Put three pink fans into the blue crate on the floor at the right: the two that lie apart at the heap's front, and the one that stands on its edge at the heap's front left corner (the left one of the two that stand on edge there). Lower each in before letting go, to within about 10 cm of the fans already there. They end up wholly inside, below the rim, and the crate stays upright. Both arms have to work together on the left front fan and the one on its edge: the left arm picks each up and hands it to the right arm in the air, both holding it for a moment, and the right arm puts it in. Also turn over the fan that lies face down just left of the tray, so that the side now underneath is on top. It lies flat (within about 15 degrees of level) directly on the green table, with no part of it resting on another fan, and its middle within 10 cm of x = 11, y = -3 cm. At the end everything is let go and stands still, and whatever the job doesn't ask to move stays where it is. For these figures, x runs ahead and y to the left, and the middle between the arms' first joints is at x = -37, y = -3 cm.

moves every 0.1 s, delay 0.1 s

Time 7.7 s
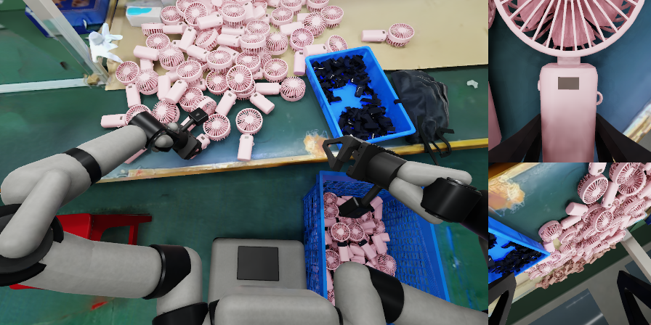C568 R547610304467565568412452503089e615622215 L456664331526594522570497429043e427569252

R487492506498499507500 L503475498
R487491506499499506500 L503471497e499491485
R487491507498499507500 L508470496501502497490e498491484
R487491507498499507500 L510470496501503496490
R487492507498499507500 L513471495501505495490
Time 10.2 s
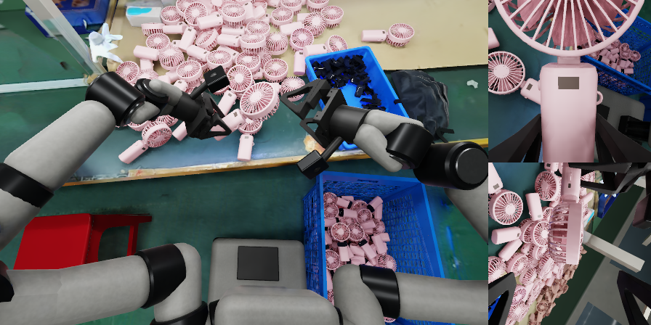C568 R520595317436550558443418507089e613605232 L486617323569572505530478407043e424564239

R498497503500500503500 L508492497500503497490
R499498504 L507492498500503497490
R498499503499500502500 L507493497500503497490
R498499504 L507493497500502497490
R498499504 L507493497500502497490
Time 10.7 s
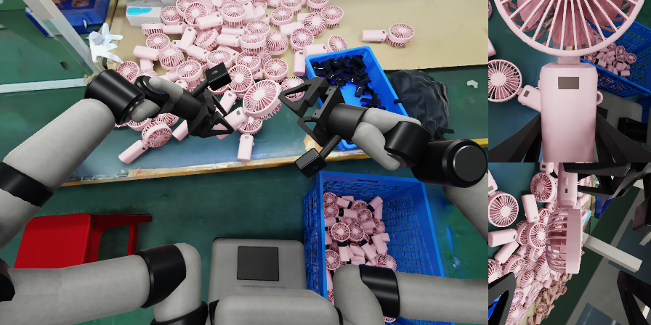C568 R519594318434548558445417507089e612604233 L488615322571570503527477406043e423564239

R499500503499501502500 L506494497500503497490
R500499502 L505495498500502498490
L503496499
L503496499
L503497499
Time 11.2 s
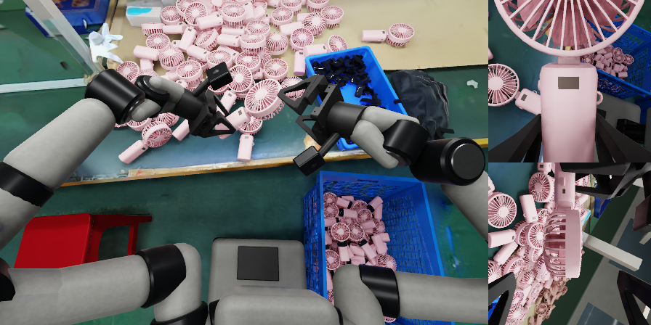C568 R518594319434548558446416507089e612604233 L489615322572569502525477406043e423564239

L503497498
L502498499
L501498499
hold
hold
hold
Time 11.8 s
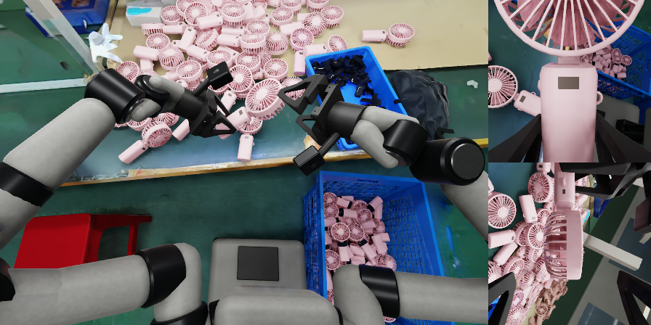C568 R518594319434548558446416508089e612604234 L489614321573569502525476406043e423564239

R496504504500500500487
R491507508500500500487
R485512513499501499493
R484513515
R488510509
R490508508
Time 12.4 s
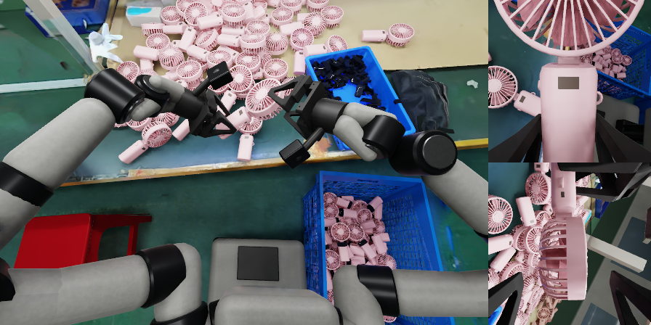C568 R513598323434548558447416509076e610601238 L489614321573569502525476406043e423564239

R491506509
R491508509500501499500
R492507506
R495504504
R496503504e497491503
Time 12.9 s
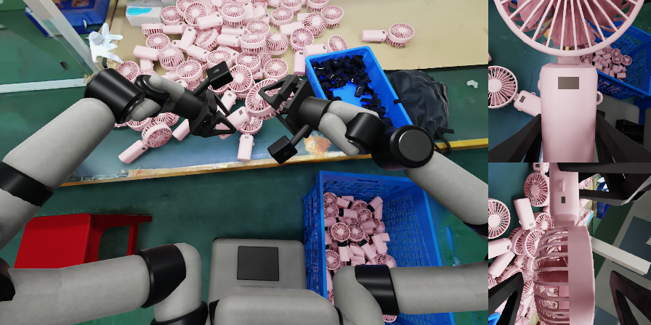C568 R509601327435548558447416510076e608598242 L489614321573569501525476406043e423564239

R497502505e497491503
R494500503
R491501500
R493502502500500499500
R496501501
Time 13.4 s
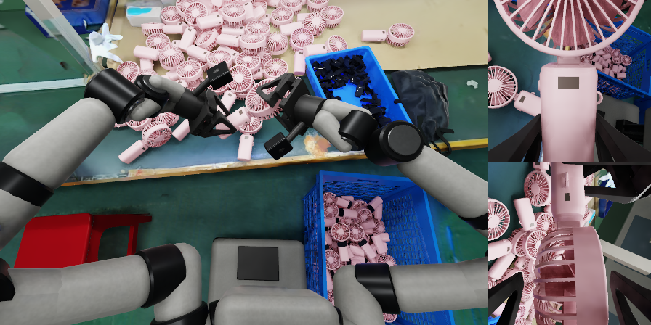C568 R508603330435549558448416512076e607596244 L489614321573569502525476406043e423564239

R497499499501499499460
R499498499501500500460
R499498499501500500460
R499499499501500499460
R500498500501500499460
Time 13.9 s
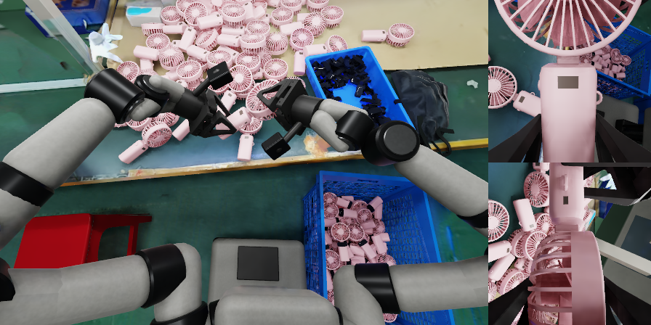C568 R507604330435549558447416512047e606596244 L489614321573569501524476406043e423564239

R500499500500500499460
hold
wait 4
L500501500500500500533
L500501500500500500533
L500501499500500500529
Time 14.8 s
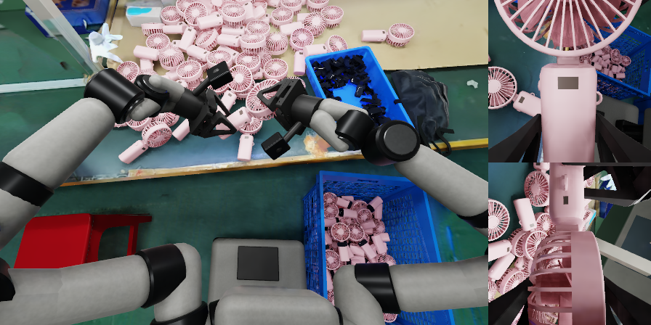C568 R507604330435549558447416512047e606595244 L489614321573568501524476406055e423564239

L500501499500501500510
hold
hold
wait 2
R507501501 L496496500500500500516
R514502502 L491492500500500500516
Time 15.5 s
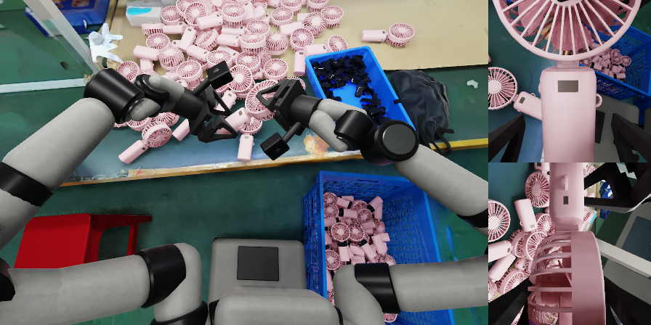C568 R507604330435549558446416511047e606596244 L489614321573568501524476406077e423564239

R522506501501500501490 L485492499500499501509
R526509501 L480491499
R527512497500499502490 L479494498500499501500
R524514492501497502490 L478498499500498502500
R523515488502496502490 L478502498500497503500
